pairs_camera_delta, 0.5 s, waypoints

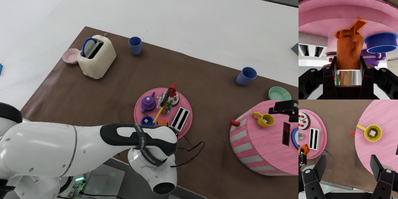R 437 52 538, -15 15 98, 93 36 9, 76. L 64 125 802, 5 -43 90, -100 -5 3, 46. Camera 859, -1 -43 -90

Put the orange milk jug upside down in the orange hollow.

R: position x=+1 y=+1 z=+0 rotation rx=+0.2 ry=-0.1 rz=-0.1 grip=+1 | L: position x=+0 y=+7 z=+5 rotation rx=-0.6 ry=-0.1 rz=-0.2 grip=-40
